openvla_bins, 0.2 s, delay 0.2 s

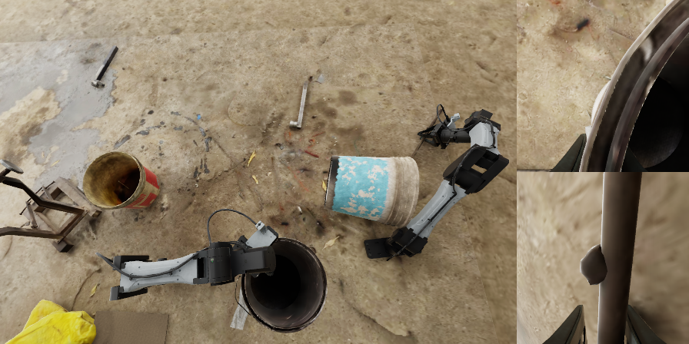R 733 -163 1050, -42 -14 90, 64 66 40, 25. L 4 244 730, 37 13 92, 74 56 -38, 17. Camera 1005, -8 -35 -93

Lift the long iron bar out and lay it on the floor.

128 128 127 128 128 128 70 132 125 123 130 127 124 0
